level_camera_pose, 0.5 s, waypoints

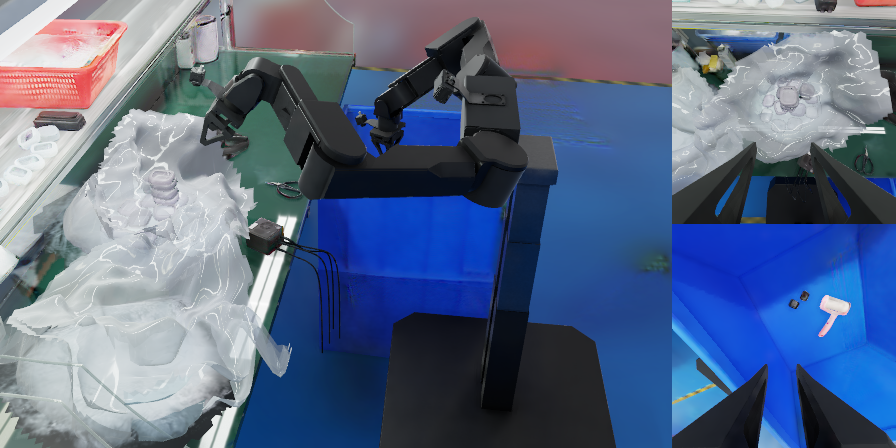R 151 1120 2002, 2 100 3, 56 -3 83, 32. L -261 747 1425, -64 77 9, 12 -1 99, 61. Camera 1107, 0 56 83, 100 0 0
R538780750502600503556497583032 L435687606436577509512499599061

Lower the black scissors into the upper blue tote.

R510754726503600498545500589032 L435687606436577509512499599062
